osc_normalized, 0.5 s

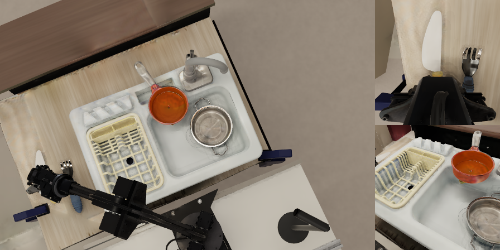R 251 277 26, 2 13 -99, -6 -99 -13, 23. Camera 30 12 1444, 15 -7 -99, -41 -91 0

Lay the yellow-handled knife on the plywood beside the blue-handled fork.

[0.002, -0.004, -0.022, -0.001, -0.019, -0.001, -0.43]
